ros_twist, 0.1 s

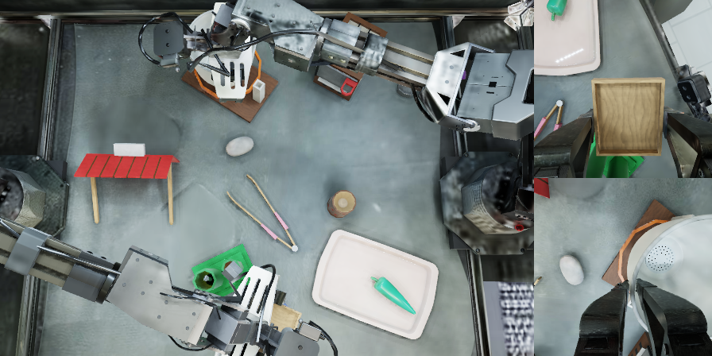R 213 52 156, 8 24 -97, 100 3 9, 3. L -204 -26 147, -16 -43 -89, -93 38 -2, 61. Camera -122 -7 845, 21 -2 -98, -1 -100 2

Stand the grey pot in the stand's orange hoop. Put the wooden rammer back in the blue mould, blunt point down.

right_twist: {linear: {x: 0.000, y: 0.002, z: -0.055}, angular: {x: 0.00, y: 0.00, z: 0.00}}
right_gripper: {position: 0.000}
left_twist: {linear: {x: 0.006, y: 0.014, z: 0.000}, angular: {x: -0.03, y: -0.01, z: 0.01}}
left_gripper: {position: 0.050}
